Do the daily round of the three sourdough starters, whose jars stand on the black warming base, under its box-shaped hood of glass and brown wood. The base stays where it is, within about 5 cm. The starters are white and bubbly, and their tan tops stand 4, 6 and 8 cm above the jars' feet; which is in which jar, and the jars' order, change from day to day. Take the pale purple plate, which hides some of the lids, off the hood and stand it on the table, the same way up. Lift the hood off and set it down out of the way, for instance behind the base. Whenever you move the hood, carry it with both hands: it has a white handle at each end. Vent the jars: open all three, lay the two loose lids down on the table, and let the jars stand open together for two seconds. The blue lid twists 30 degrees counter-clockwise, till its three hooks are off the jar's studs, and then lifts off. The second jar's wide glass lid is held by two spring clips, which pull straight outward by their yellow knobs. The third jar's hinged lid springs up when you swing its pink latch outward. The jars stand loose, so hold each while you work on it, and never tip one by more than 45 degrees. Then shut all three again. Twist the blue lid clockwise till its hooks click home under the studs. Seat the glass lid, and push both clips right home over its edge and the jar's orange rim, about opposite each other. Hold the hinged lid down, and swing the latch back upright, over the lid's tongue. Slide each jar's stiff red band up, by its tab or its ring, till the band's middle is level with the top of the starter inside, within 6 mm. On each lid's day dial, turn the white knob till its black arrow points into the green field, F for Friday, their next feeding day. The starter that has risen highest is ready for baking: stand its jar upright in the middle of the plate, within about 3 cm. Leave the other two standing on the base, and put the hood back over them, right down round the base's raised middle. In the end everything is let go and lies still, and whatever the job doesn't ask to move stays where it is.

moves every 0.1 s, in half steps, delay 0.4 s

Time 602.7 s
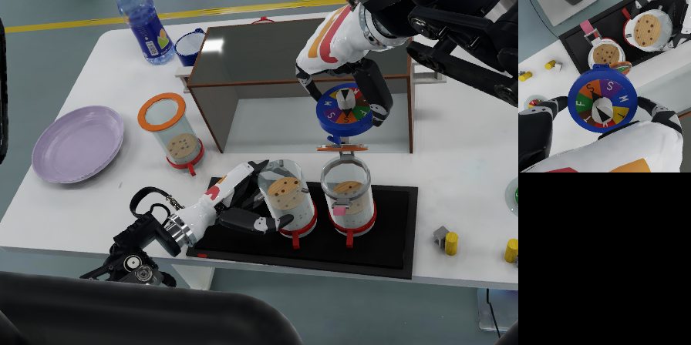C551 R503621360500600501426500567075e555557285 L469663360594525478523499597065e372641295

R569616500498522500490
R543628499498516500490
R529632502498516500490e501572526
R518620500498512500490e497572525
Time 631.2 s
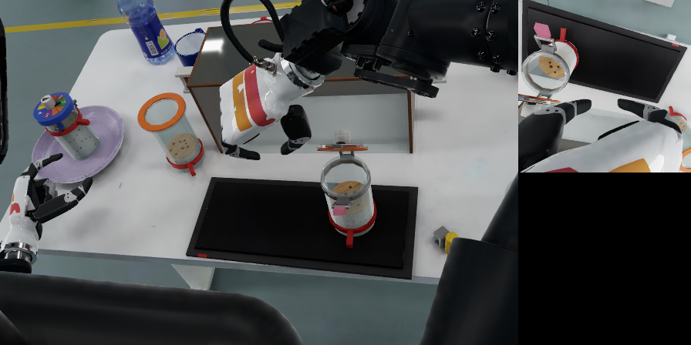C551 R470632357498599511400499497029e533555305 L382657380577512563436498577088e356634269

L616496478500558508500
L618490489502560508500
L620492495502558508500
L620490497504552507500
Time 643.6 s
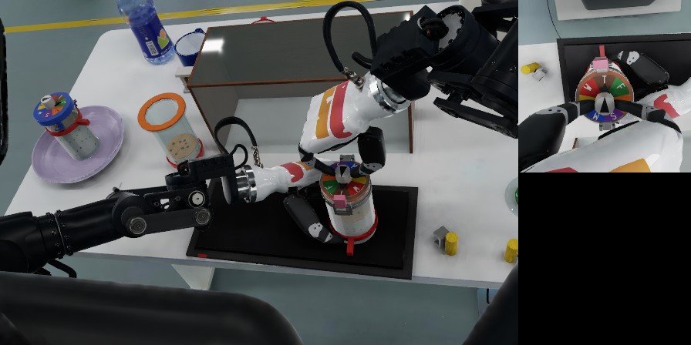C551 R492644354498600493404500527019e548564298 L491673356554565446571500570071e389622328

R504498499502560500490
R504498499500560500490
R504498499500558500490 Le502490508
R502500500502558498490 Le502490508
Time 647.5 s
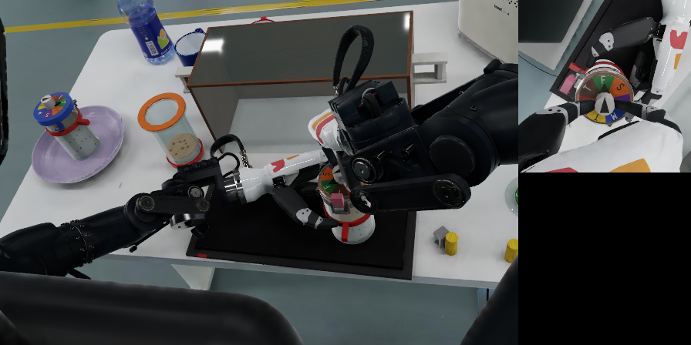C551 R492645354493600499464499593019e546558297 L490663356569519430571500571071e396625325

R505504497 L473500528
R502504498500500498522 L460490543
R500500500500500500522 L455478548500496502500
R500502500500500500512 L437450548502472502500
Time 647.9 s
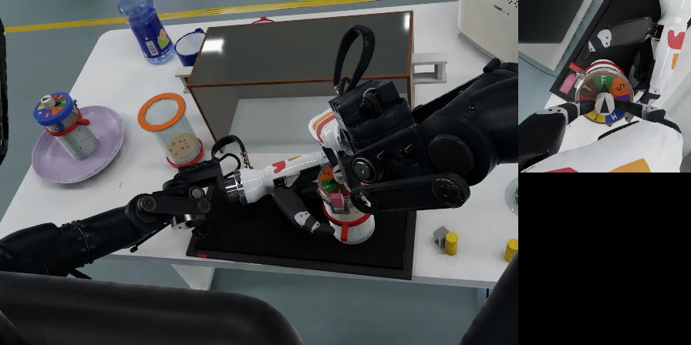C551 R492645354493600499465499594019e546557297 L489664356569519430571501570088e396625326

R498500500500500502506e488484502 L424430545503452503500
Re484482503 L431448523501464504500e371504468
R502478502 L413442525501456504500e376498453
R507460503 L404432531501444504500
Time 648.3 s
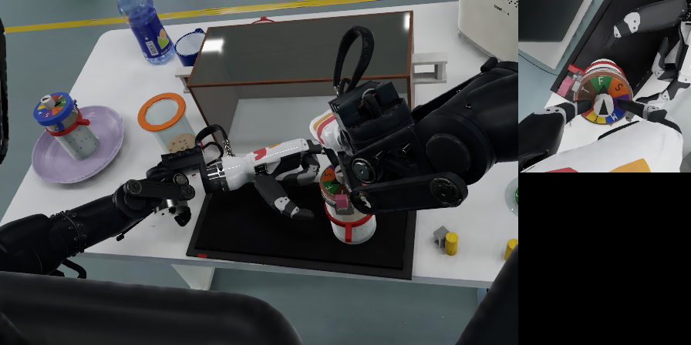C551 R492645354493600498465499594028e545556297 L482659364573519434567500574088e388623326

R529474512 L391442537499448504500
R549496520502502500500 L390454542499458504500
R586516529500506498500 L388468550499466506500
R606526535500506498500 L387472555501472504500
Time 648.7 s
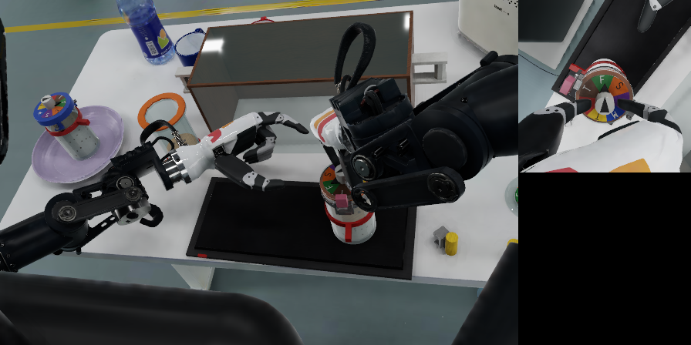C551 R493642354493600498465499594029e544553296 L468645371590521463538500592088e366623320

R620538528501508496506 L384482561501478504500
R622546515499508496506 L384488561501482504500e464476475
R618556499500510498508 L383496566499484504500e473482479
R616562488502510498507 L386508561497486503500
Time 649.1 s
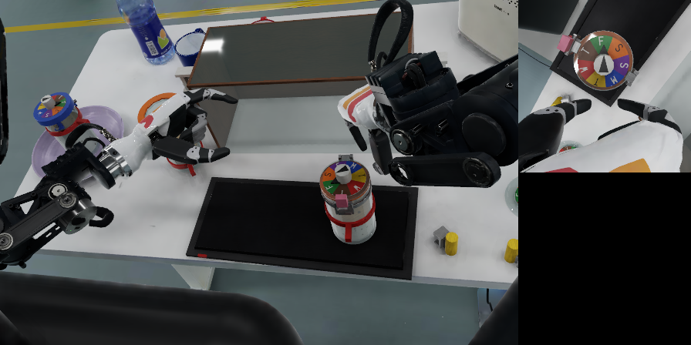C551 R508643360494600499466499594029e549554292 L446636381597522487514500599088e351618312

R612568476499508496506 L390524562498486502500
R610566477499510496505 L396536561501486504500
R595560478500508498505e526548480 L429562542500490502500
R585554478500506498505e523546483 L460582525500492500500
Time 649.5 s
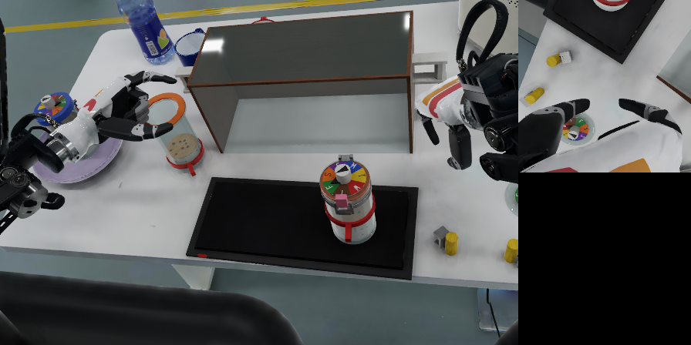C551 R532654361497600500470499595033e555561288 L423634394597523496504501600088e345614309

R562538485500506498500 L488594509
R543526491 L501590504
R518514496 L507568503
R505506497 L507546503
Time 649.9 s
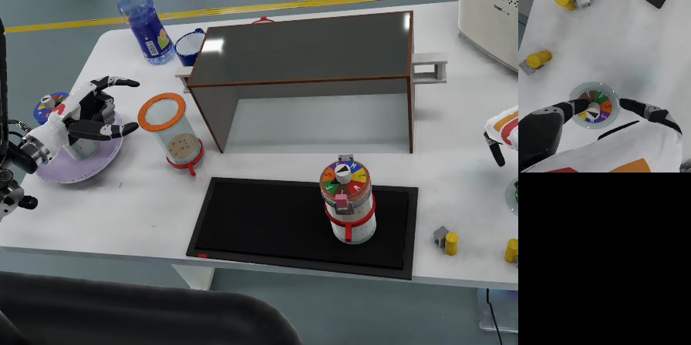C551 R552666357499600500474500597035e559568285 L407646402597525503497500600088e347615310

L505520503
L504506501
hold
hold
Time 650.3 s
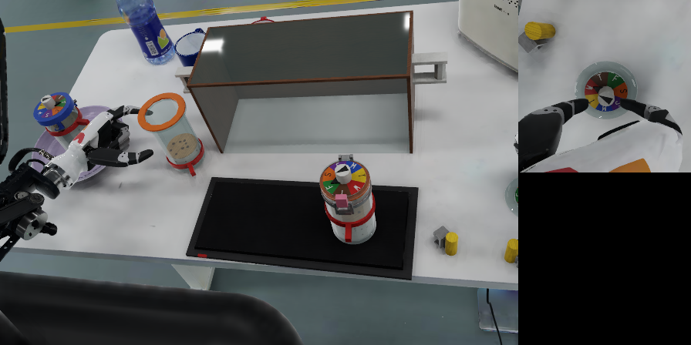C551 R557670356500600500476500597035e560572285 L407660403597525504496500600088e353621311

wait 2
R503516503 L524504505
R508532507 L544510507
R503538503 L554510505
R498536502500502500500 L548510506
R496520501500502502462 L529506504500500500460
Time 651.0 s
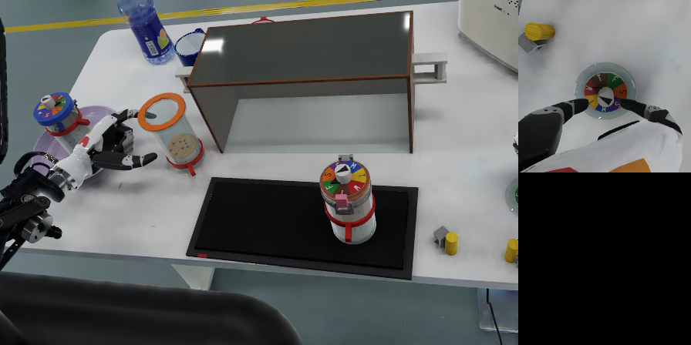C551 R558671356500600500476500597035e560573285 L409662403597525505495500600088e356623312

R498506500500500502462 L511502502500500500460
R500498502500500500488 L500500502500500500460
R500498502500502500487 L500500500500500500460
R498498502500502500487 L500500500500500500460
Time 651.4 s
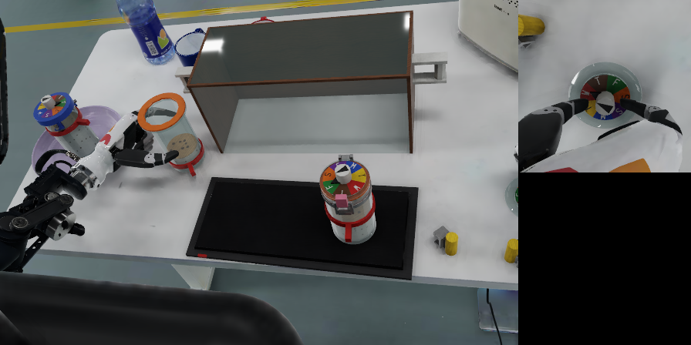C551 R558677356500600500476500597018e559577287 L418664404597525504496500600071e359625314

R498498502500500500487 L500500500500500500460
hold
hold
hold
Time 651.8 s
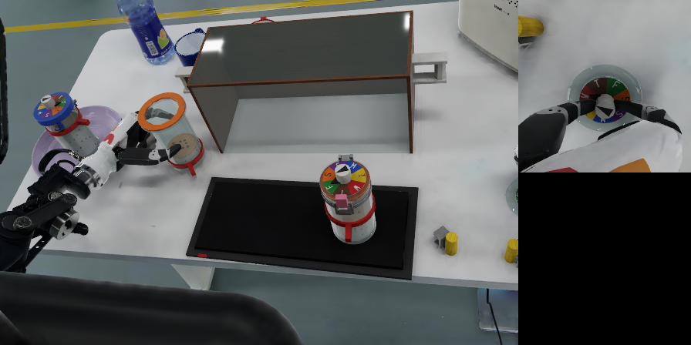C551 R558677356500600500477500597019e559577288 L418664404597525504496500600065e360625314

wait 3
R496476501 L501482496
R492454500500496500490 L503464493
R462436502502478500490 L514464468502504500490
R433432502500462500490 L525476444504506499490
R411424505500452502490 L537486416502508500490
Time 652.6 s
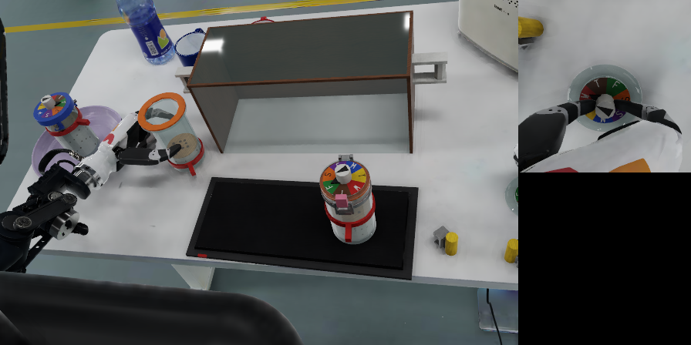C551 R558675356500600499476501597019e559575287 L419663403597525504496501600065e359624313

R405420506502450500490 L543488405500508500490
R399420507502450500490 L556488406498510500490
R397420505500452500490e488470501 L566488415498512498490
R393422508502456500490e485474507 L581486430500514498490
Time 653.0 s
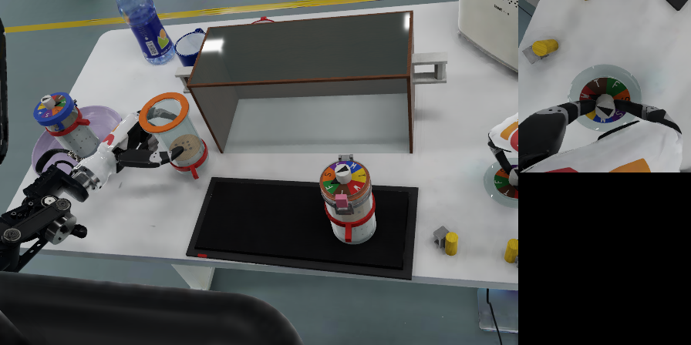C551 R545662357500600499453501588019e559567285 L424658393597525501499499600065e353623308

R391426509502458502490 L592488444502512498490e527530494
R387432506500460500490 L602486452501512496490e543536501
R385436508502462500490 L606490451501514496490
R379454507502462500490 L599492455501512496490
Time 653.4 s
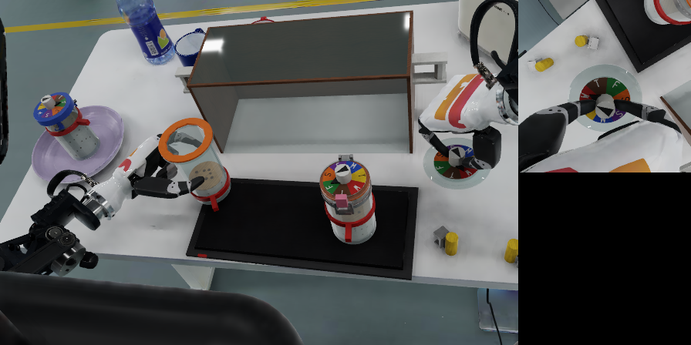C551 R524646358500600500426500568019e556559286 L438657375596526492508501600065e351625303

R375470508500462500490 L592488462501510496490
R372492505498460500490e445516561 L566500474501508496490
R375508506500460500490e440528564 L542510487501504496490
R394520502498468500490 L518520496
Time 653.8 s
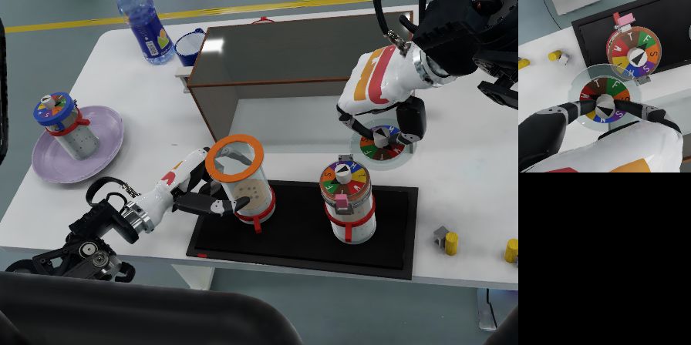C551 R500633359500600500410500544019e548555293 L457657365595526484517501599065e358630303

R410520501500474500490 L510518498
R447526501500484500490 L502510502
R475532499500492500490
R496522499
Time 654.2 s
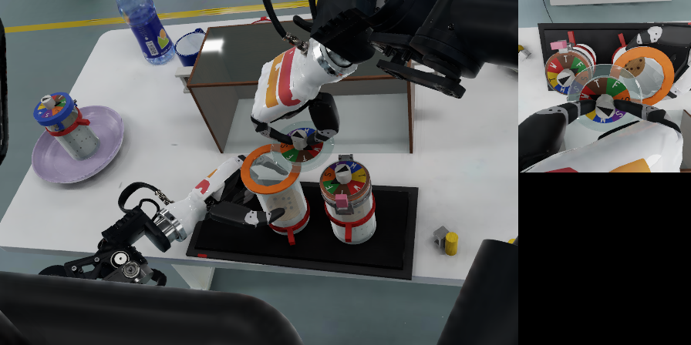C551 R475633360500600500402500519019e537558304 L467660361595525480521501598065e364634304

R500510498
hold
hold
hold
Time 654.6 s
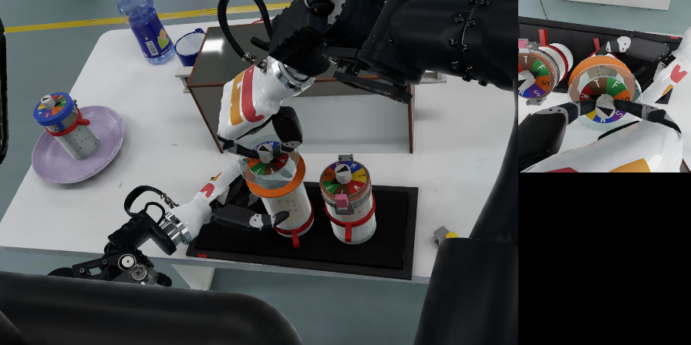C551 R468638361500600500401500511019e531561309 L467661361595525480520500598065e365634304

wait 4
R503504495
R506506491
R506508491
R505510495
R503510495
R502510498
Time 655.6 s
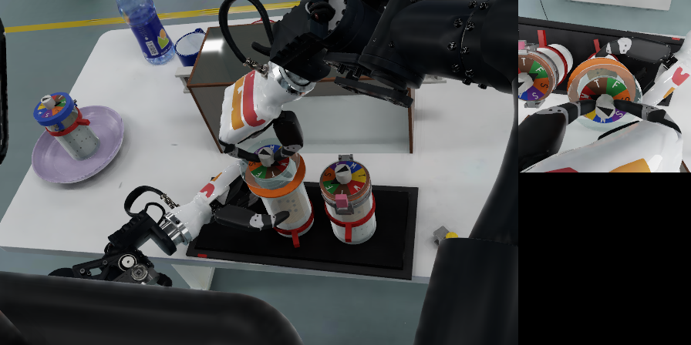C551 R468639360500600500401500511019e531561309 L467661361595525480520500598065e366635304

R500510500
R500510500
R500506500
hold
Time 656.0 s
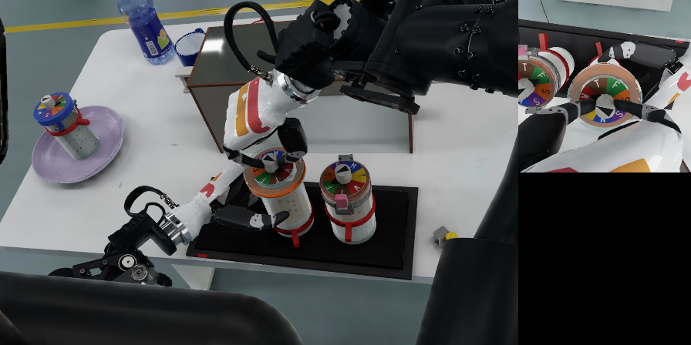C551 R469641359500600500401500511019e532562309 L467661361595525480520500598065e366635304

hold
hold
R500502498498518500490
R500504500498536500490
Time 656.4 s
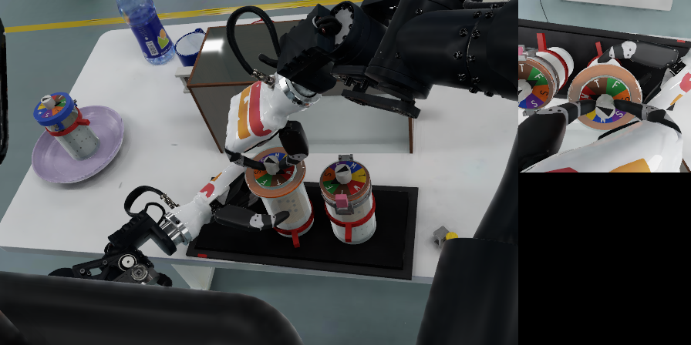C551 R469642359500600500401500512019e533562308 L467661361595525480520500598065e366635304

R501504496500548500490
R503504495500556498490
R503504495500558498490
R503504493498560498490
R503504493498558498490
R503504493500556498490e490514510
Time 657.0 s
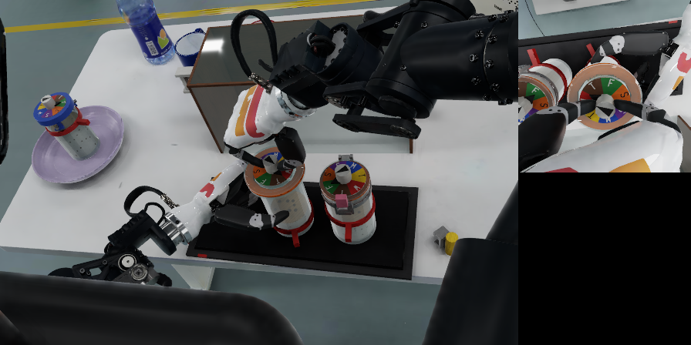C551 R469642360499600501411499545019e535561307 L467661361595524480520500598065e366635304

R501504494497542497490e486510511
R501504494498530498490
R501502496498514498523
R501500494498502498523
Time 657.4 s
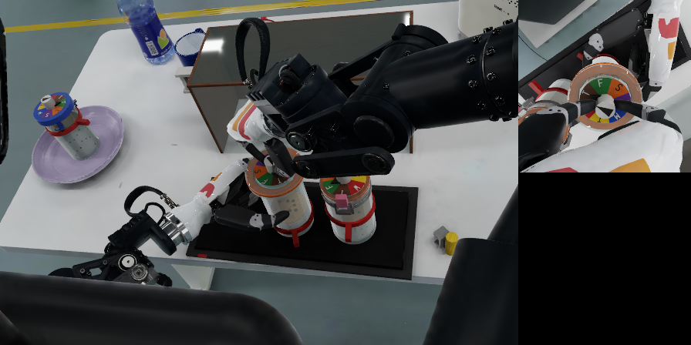C551 R469642360499600501439499579019e534560307 L467661361595524480520500598065e366635304

R501500496498500498512e487480499
R500498498500500500505e487480499
R500498500502486500500
R502500500500472500500
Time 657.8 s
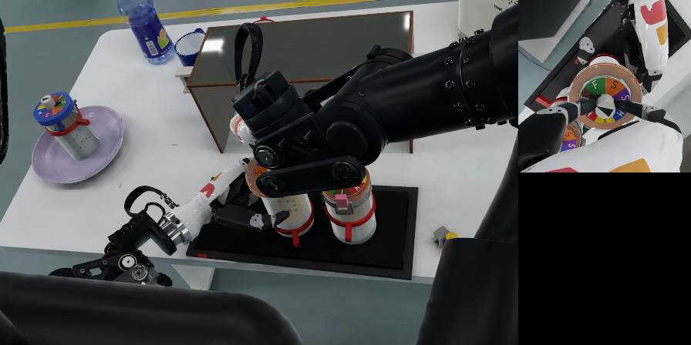C551 R469642360500600500450500586028e532561308 L467661361595525480520500598065e366635304

R509500502500454498500
R509500502500440498500
R511500502500434500500
R509500504500430500500
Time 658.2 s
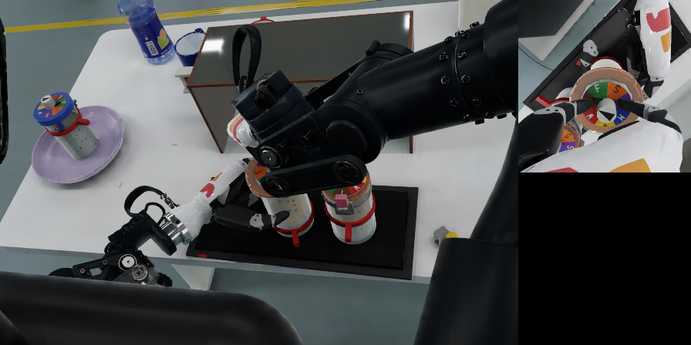C551 R468642359500600500440500580029e532559307 L467661361595525480520500598065e366635304

R509500506500440500500
R506502507500450498500
R503502505500464498500
R501502504500476500500
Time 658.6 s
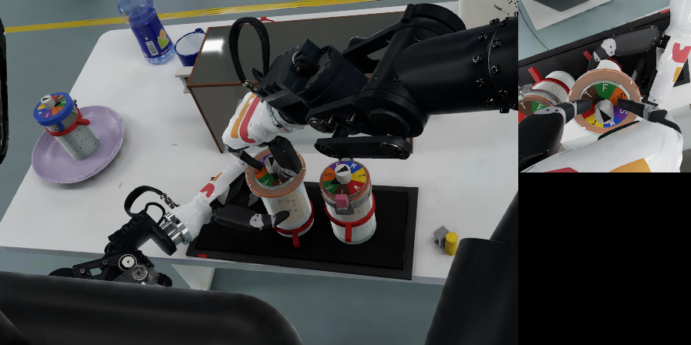C551 R468642359500600500408500540029e535560306 L467661361595525480520500598065e366635304

R502500502500490500468
R502500502500498500468
R500500502500500500487
R500500500500500500487
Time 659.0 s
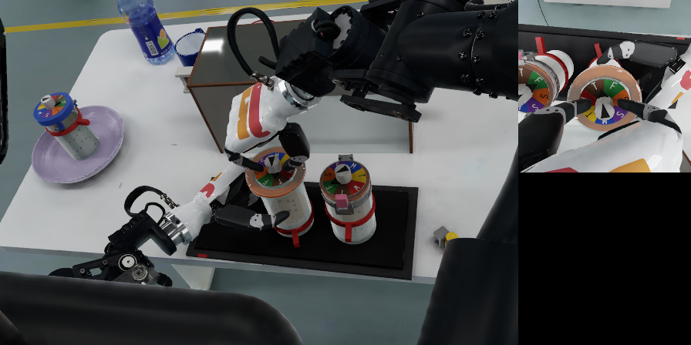C551 R469642359500600500401500512029e532563309 L467661361595525480520500598065e366635304

R500500500500500500487
hold
hold
hold
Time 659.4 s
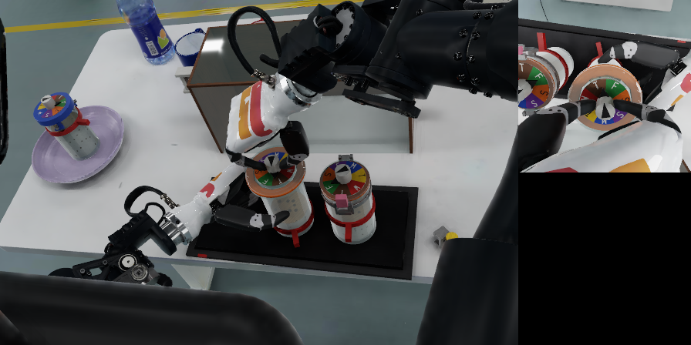C551 R469642359500600500401500511018e532563309 L467661361595525480520500598065e366635304

hold
R500502500500518500490
R500502500500536500490
R502502498500550500490
R502504498500558498490e526500486
R501504496500560498490e519506492
R503504495498560500490
R503504495498558498490
